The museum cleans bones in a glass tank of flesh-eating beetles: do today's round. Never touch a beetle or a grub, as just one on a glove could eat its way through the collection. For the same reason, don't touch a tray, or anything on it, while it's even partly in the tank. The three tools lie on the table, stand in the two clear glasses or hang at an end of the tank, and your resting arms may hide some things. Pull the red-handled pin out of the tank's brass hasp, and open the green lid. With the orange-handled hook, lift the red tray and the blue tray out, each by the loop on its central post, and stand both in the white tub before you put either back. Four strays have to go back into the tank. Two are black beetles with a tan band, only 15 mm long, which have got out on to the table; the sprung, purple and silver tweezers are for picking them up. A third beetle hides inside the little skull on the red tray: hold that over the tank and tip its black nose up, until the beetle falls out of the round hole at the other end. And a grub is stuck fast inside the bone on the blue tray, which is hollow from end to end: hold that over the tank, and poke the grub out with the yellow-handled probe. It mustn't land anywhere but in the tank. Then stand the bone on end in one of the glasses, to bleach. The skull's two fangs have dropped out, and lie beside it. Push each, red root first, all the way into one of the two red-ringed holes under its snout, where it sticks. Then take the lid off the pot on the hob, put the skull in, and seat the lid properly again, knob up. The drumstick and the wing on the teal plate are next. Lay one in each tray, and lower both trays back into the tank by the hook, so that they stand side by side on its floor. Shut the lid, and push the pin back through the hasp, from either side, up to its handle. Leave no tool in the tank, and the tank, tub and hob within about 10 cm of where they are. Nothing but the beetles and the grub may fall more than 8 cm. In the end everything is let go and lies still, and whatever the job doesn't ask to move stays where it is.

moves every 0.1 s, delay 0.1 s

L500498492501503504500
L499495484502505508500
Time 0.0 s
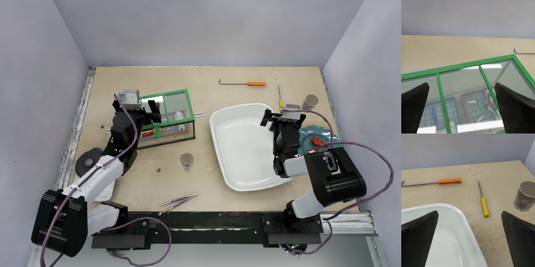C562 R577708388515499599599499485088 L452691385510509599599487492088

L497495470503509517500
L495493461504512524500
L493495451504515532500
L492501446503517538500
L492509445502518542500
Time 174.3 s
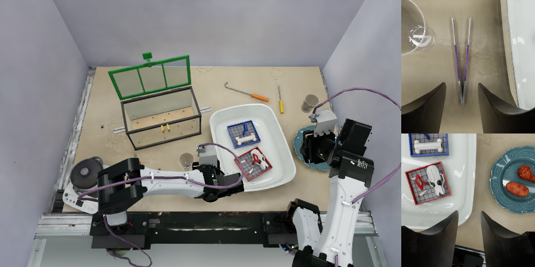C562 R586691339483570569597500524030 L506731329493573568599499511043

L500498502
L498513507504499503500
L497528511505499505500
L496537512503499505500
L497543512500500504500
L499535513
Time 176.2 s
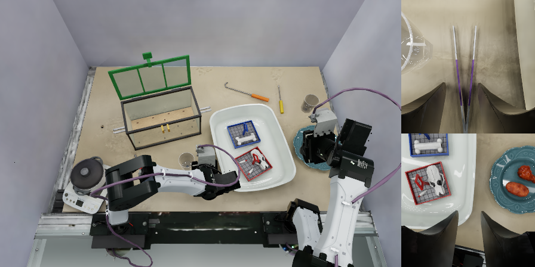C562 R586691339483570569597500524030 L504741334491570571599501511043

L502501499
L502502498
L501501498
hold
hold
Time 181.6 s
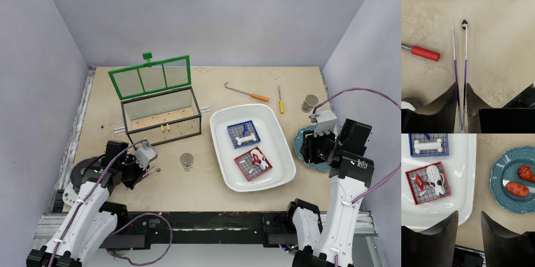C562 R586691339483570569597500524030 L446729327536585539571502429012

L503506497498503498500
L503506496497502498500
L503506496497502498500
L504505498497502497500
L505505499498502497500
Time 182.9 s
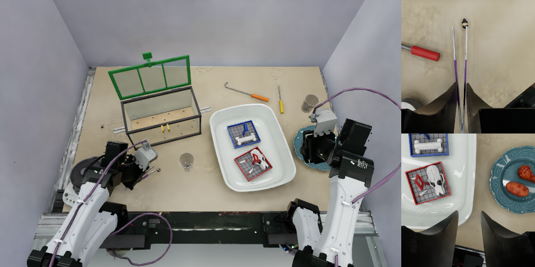C562 R586691339483570569597500524030 L446730327536585538570503428012

L505500502500502497500
L504499503
L503499503
L502498503
L501498503
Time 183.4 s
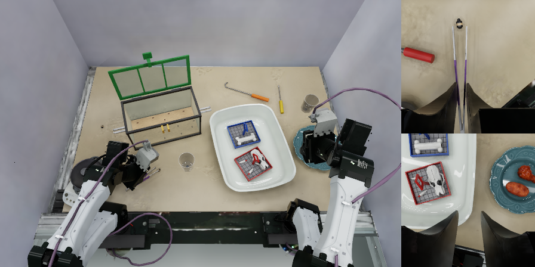C562 R586691339483570569597500524030 L447731326538586535569499428012

L501498503
L501498503
L501498503
L501498503
L501498503
L501498503
L500499502
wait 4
L502501504496500501500
L504502507492501502500
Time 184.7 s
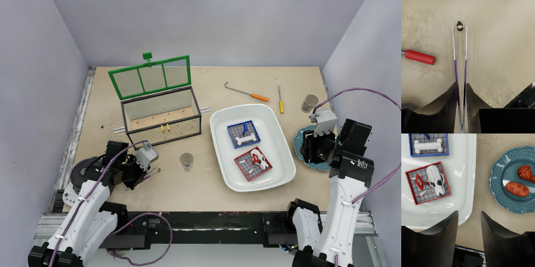C562 R586691339483570569597500524030 L447731327539585536568500427012

L506503511487502503500
L507500516486502503500
L507496519490502502500
L506496516493501502500
L505495511496501501500
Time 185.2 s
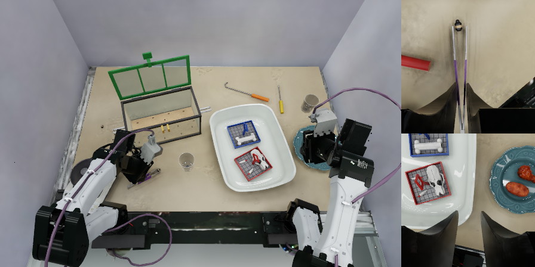C562 R586691339483570569597500524030 L448735328536591519568488428012

L504495507
L504493506
L503492506
L503492506
L503492505
L504492505
L503493505
L503493505
L503493505
L503493505
L503493505
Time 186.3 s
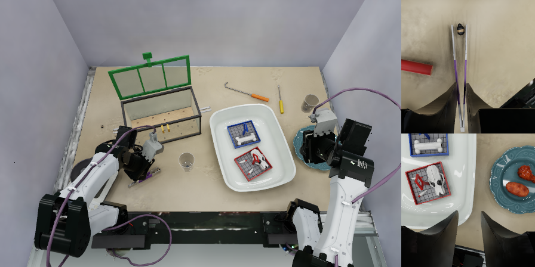C562 R586691339483570569597500524030 L448735330535592515568486428012

L503493504
L502496501
L500499498
L499500496
L499500496
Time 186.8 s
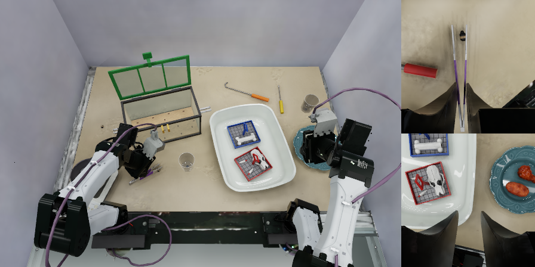C562 R586691339483570569597500524030 L449734332536592517567487427012

L499500496
L499500497
L499500497
L499500497
L499500498
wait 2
L499500496
L499501494500500500500
L499501495
L499501495
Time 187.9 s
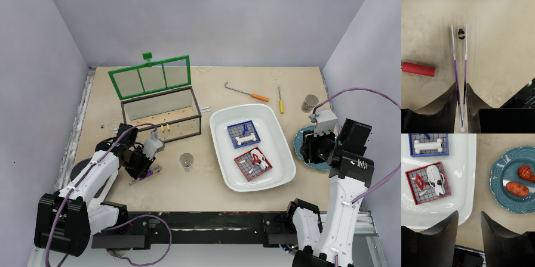C562 R586691339483570569597500524030 L449734331536592516567487427012

L499501495
L499502495
L499502495
L499502495
L499502495
L499502495
L499502495
L499503494
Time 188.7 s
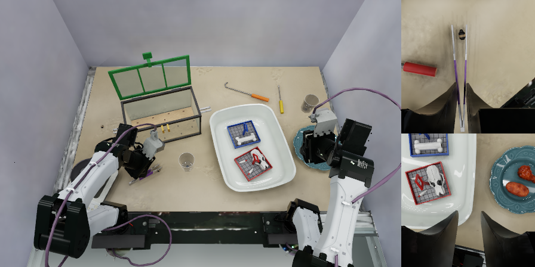C562 R586691339483570569597500524030 L449733332536592517567487427012

L499504494
L499504495
L500503497
L500503497
L500503497
L500503497
L499503497
L499503497
L499502498
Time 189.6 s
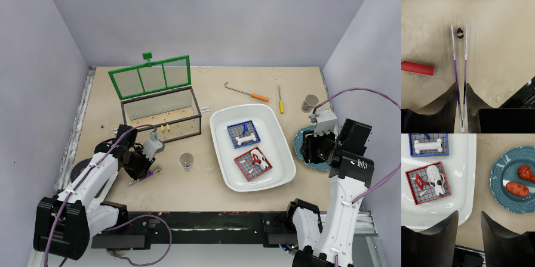C562 R586691339483570569597500524030 L449733331536592517567487427012

L500502498
L500502498
L499502499
L499502499
L499502499
L499502499
L499502499
L499502499
L499502499
hold
hold
hold
hold
L500501500
L499501500
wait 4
L499501500500499501495
L500501500500499500495
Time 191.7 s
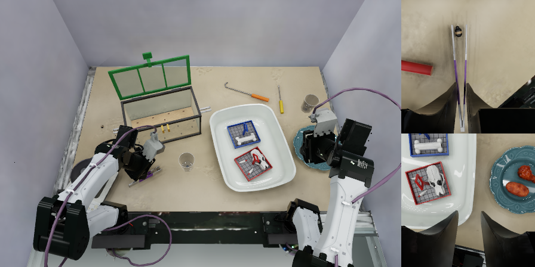C562 R586691339483570569597500524030 L449734330536592516567487427011

hold
hold
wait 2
L500487504
L500474507502499500500
L500469506
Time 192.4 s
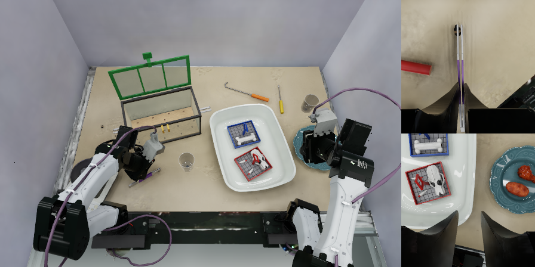C562 R586691339483570569597500524030 L449734329536592515567486427007

L501465508
L500474504
L499483501
L499492498500500501500
L499497497500500501500
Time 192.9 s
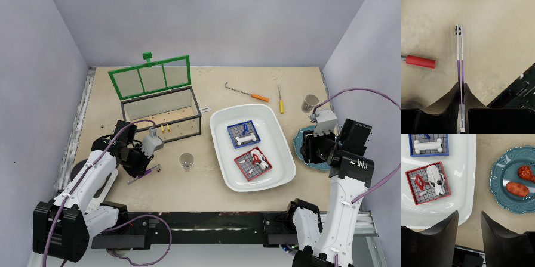C562 R586691339483570569597500524030 L449728330536592516567486427007

L499497499
L499496500
L499496500
L499497500
L499497500
L499497500
L499496500
L499496500
L499497500
L499497500
L499497500
L499497500
L499497500
L499497500
L498497500
L498498501
L499498501
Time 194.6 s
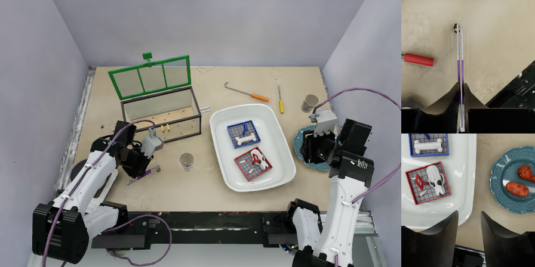C562 R586691339483570569597500524030 L449727330536592516567486427007

L499498502
L499499502
L499499502
L499498502
L499498502
L499498502
L499498502
L499498503
L499498502
L499498503
L500498502
L500498503
L500498502
L500498503
L500498503
L500498503
L500498503
L500498503
L500498503
L500498502501500500506
L500498502501500500506
L500498502
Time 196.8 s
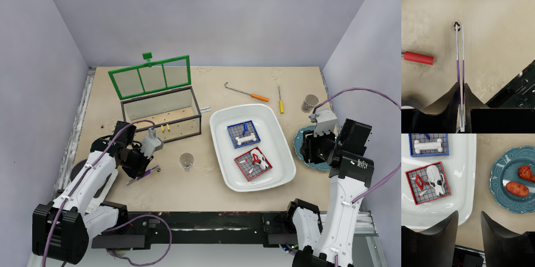C562 R586691339483570569597500524030 L449727329535592516568487428010

L500498502
L500498502
L500498502
L500498502
L500499502
hold
